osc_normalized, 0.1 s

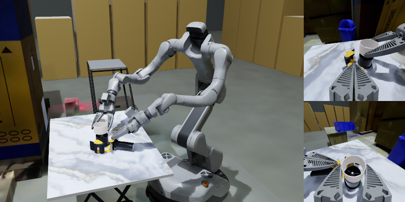R 724 -165 114, 71 41 -57, 51 -86 1, 92. L 712 -62 81, 61 -56 -57, -68 -73 -1, 0. Base. Camera 1611 1085 835, -69 -64 -34, -68 73 0

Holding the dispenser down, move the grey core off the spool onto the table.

[-0.003, -0.025, 0.004, -0.022, -0.043, -0.016, -0.34, 0.000, 0.000, 0.000, 0.000, 0.000, 0.000, 1.00, 0.000, 0.000, 0.000]
